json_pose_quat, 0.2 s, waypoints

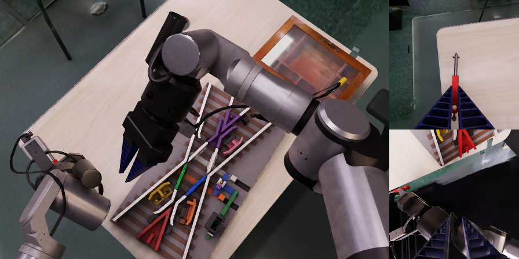R 400 -32 229, -28 65 -71, -95 -11 28, 24. L 544 109 53, 59 14 -79, 21 -98 -1, 11. Camera 169 -56 1024, 29 -16 -94, -48 -88 0
{"right": {"position": [0.400, -0.032, 0.229], "rotation": [0.141, -0.657, 0.650, 0.354], "gripper": 0.024}, "left": {"position": [0.544, 0.109, 0.053], "rotation": [0.039, -0.942, -0.096, -0.318], "gripper": 0.011}}

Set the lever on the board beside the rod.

{"right": {"position": [0.397, -0.039, 0.227], "rotation": [0.120, -0.626, 0.679, 0.364], "gripper": 0.031}, "left": {"position": [0.536, 0.103, 0.081], "rotation": [0.015, -0.939, -0.065, -0.336], "gripper": 0.000}}
